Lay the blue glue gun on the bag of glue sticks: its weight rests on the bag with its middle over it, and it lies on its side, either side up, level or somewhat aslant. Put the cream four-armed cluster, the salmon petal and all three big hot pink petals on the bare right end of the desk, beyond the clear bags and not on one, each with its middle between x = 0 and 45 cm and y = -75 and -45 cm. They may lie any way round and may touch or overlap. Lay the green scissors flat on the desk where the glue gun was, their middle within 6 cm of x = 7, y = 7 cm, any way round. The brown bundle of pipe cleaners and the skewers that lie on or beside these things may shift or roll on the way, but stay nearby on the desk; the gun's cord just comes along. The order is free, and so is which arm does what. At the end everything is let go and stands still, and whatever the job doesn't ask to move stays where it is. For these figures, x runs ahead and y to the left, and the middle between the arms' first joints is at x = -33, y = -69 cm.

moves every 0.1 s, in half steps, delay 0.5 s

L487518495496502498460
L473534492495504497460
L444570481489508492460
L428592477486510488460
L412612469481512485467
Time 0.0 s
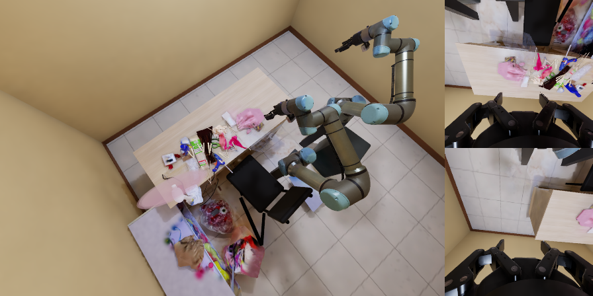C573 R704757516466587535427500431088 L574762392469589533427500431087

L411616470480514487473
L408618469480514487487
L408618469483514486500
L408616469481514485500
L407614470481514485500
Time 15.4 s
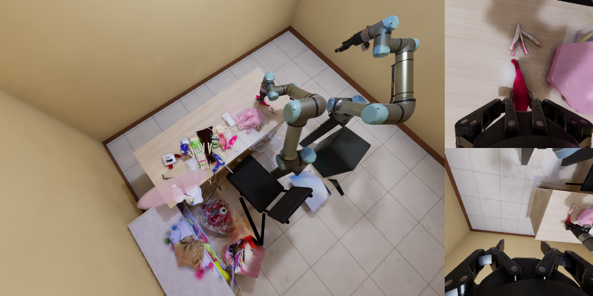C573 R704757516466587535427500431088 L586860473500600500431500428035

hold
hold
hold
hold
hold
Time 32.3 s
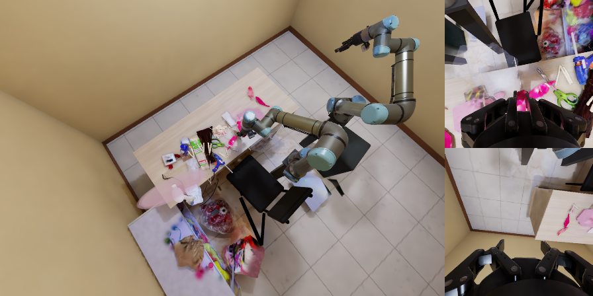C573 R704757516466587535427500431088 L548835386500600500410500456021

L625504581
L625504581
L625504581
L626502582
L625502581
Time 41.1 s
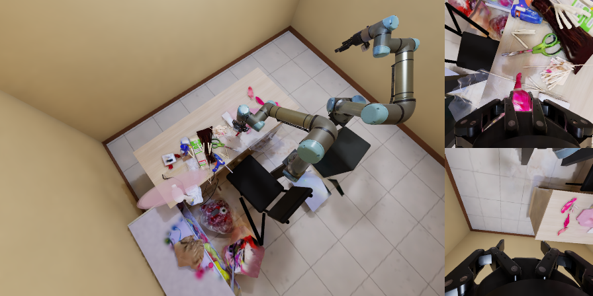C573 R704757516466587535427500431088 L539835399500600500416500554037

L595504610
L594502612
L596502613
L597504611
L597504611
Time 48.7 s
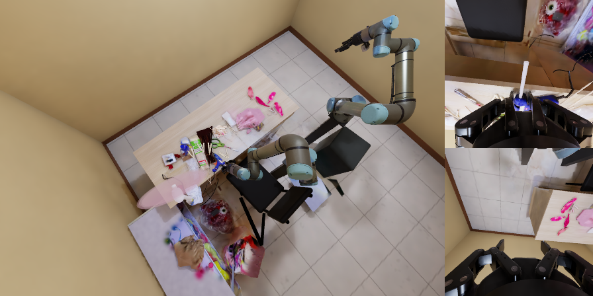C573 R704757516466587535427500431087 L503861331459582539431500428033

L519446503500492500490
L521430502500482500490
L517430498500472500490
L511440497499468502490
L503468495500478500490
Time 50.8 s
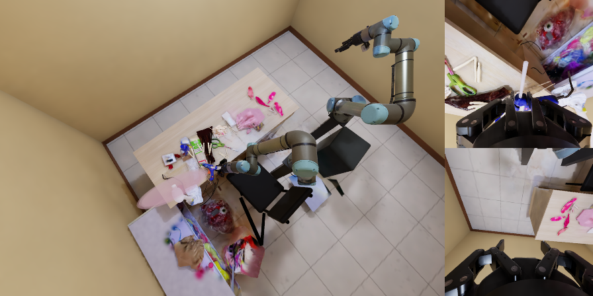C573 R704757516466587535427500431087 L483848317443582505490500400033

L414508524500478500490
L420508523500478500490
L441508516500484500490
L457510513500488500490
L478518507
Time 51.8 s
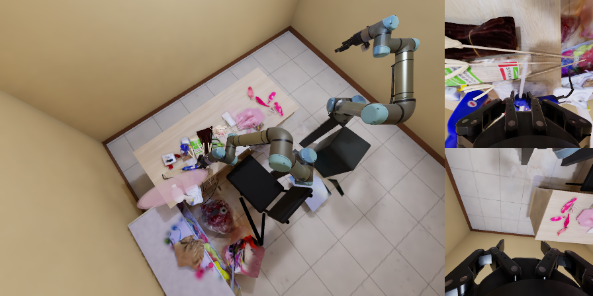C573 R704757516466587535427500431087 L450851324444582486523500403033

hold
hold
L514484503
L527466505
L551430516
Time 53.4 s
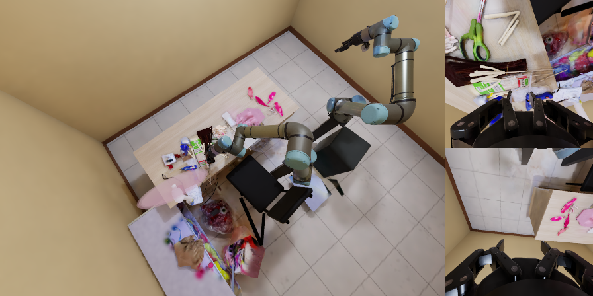C573 R704757516466587535427500431087 L471835342460591494505496400046

L546502579497528471500
L534502559498522478500
L514502528501510489500
L505502512500504496500
L500500500
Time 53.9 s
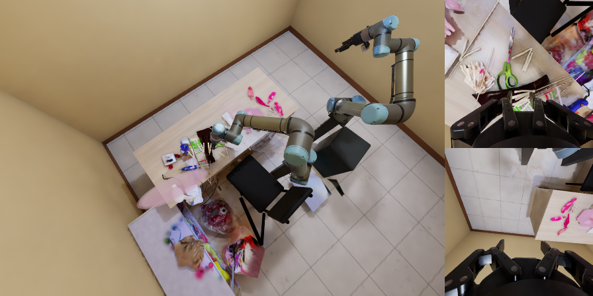C573 R704757516466587535427500431087 L486835367491600500474497404046

hold
hold
hold
hold
L512518495
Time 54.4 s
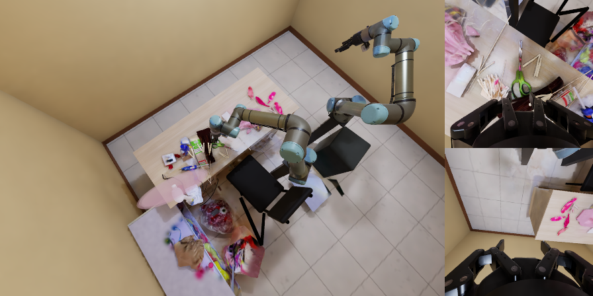C573 R704757516466587535427500431087 L490835375500600500465500406046

L524536490
L543562483
L553574478
L546582482
L529582488
L512570495
L505560498
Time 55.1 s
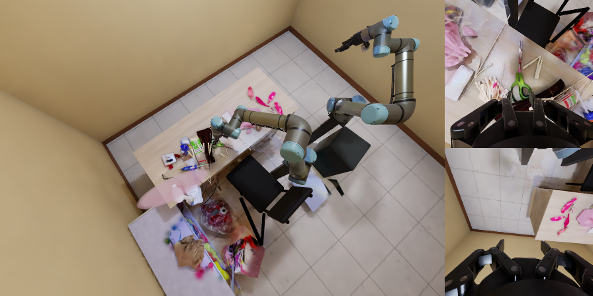C573 R704757516466587535427500431087 L495843373500600499465500406046

L502544501
L502538501
L501524498500500500460
L501512498500500500460
L501504498500500500460
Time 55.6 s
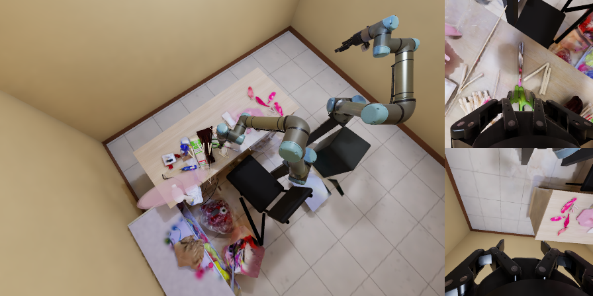C573 R704757516466587535427500431087 L500858371500600500465500406046

L501502498501500498468
L501502498501500498468
L501502498500500500468
hold
hold
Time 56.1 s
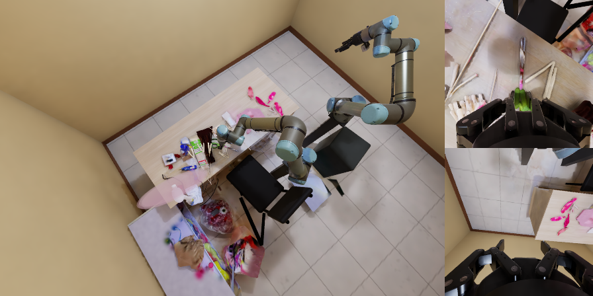C573 R704757516466587535427500431087 L500862371500600500465500406032

L511498497
L520494493
L528486490
L525478491
L525466491
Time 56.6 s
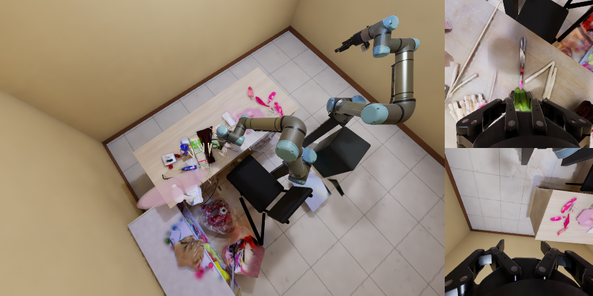C573 R704757516466587535427500431087 L500862371500600500465500406032

L525458491
L528444490
L531434489
L526440489
L521452491
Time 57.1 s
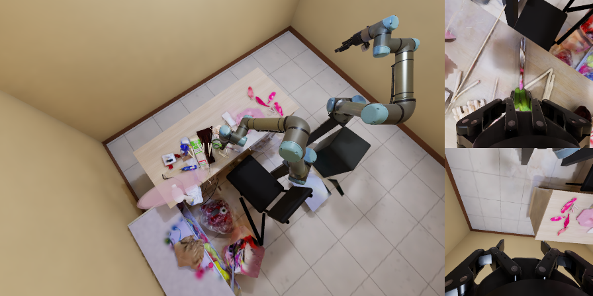C573 R704757516466587535427500431087 L506859369500600500465500406032

L512476495
L505488498
hold
hold
L493498480500484500490
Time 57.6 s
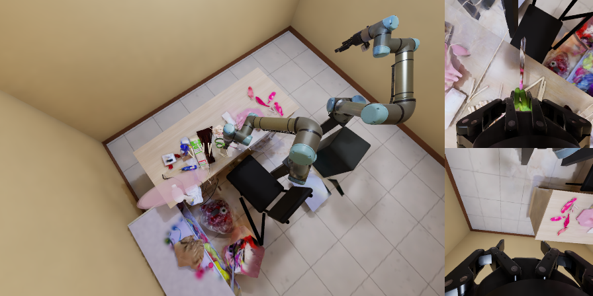C573 R704757516466587535427500431087 L512847367500600500465500406032

L488498459500468500490
L481498438500450500490
L480500432500446500490
L478500427500442500490
L478500427501442498490
L478498427501440498490
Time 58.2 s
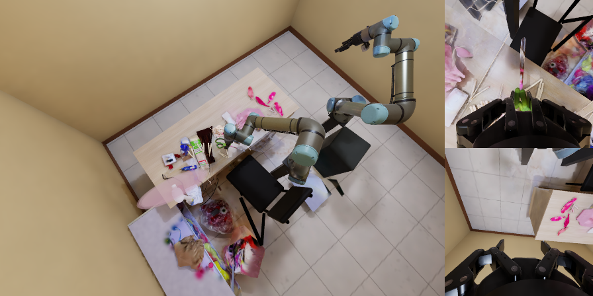C573 R704757516466587535427500431087 L511845363500600500473500404032

L478498427500440500490
L480502435500442500490
L482506440500442500490
L484522453500458500490
L490538460500474500490
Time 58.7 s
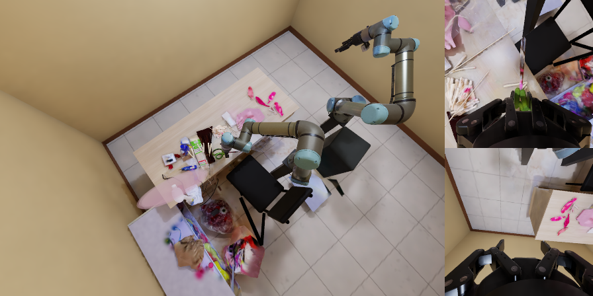C573 R704757516466587535427500431087 L507845347500600500518500402032

L493560478500492500490
L499574490
L501564498
L501548498
L501532498
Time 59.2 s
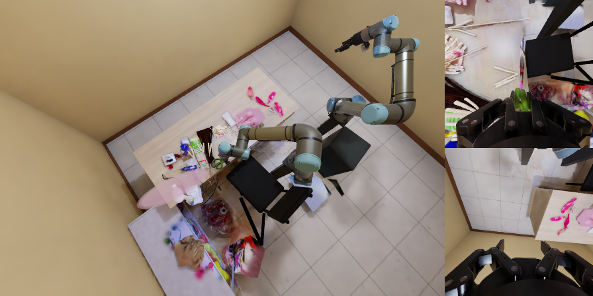C573 R704757516466587535427500431087 L503847335500600500553500415032

L500532500
L500520500500500500514
L500510500500500500514
L503502499500500500514
L503502499500500500508
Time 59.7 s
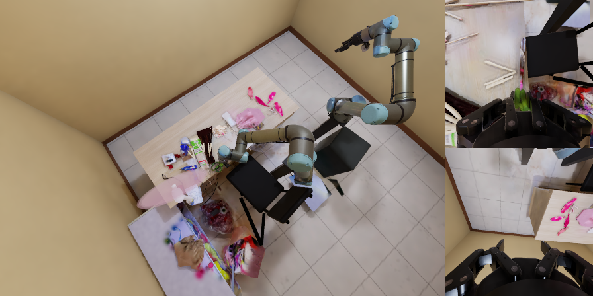C573 R704757516466587535427500431087 L503860333500600500554500416032

hold
hold
hold
L500476500
L500452500
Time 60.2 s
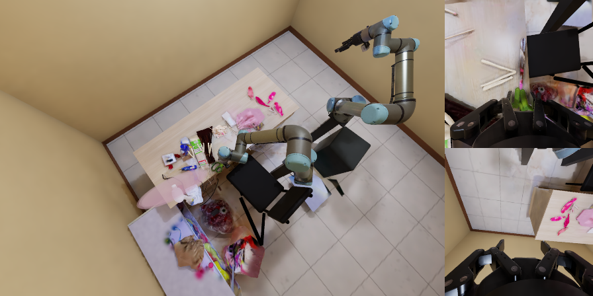C573 R704757516466587535427500431087 L503862333500600500554500416046

L497406501
L497380501
L497368501
L498376499
L498410499
L498438499
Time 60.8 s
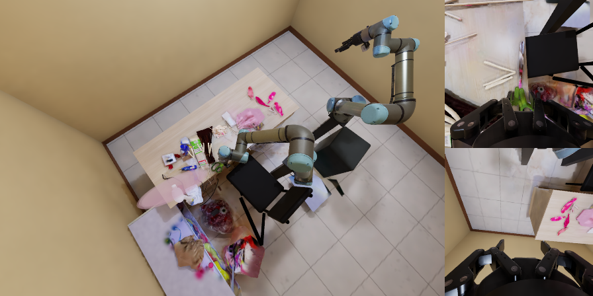C573 R704757516466587535427500431087 L503855333500600500554500416046

L500474500
L497488501
hold
hold
hold
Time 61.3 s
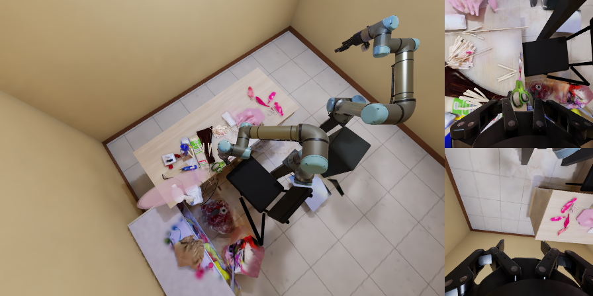C573 R704757516466587535427500431087 L503830333500600500554500416046

hold
hold
hold
hold
hold
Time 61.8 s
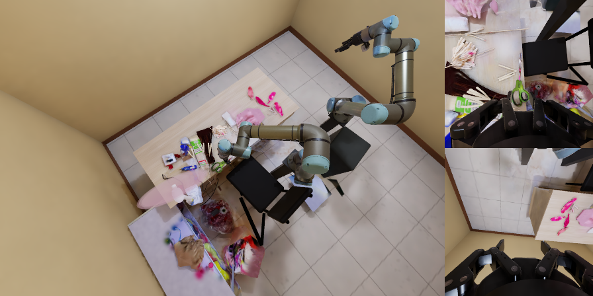C573 R704757516466587535427500431087 L503829333500600500554500416046

hold
hold
hold
hold
hold
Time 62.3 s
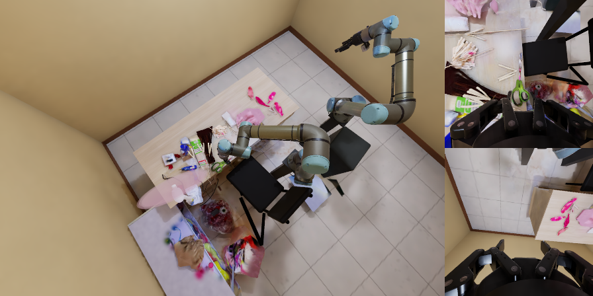C573 R704757516466587535427500431087 L503829333500600500554500416046

hold
hold
hold
hold
hold
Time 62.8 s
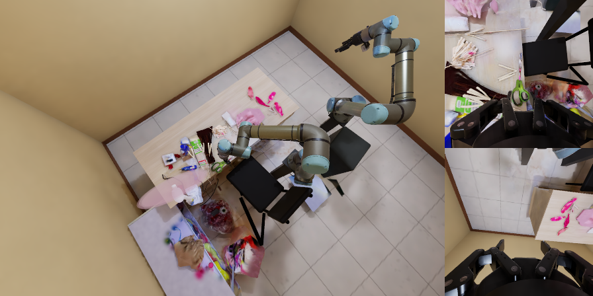C573 R704757516466587535427500431087 L503829333500600500554500416046

done
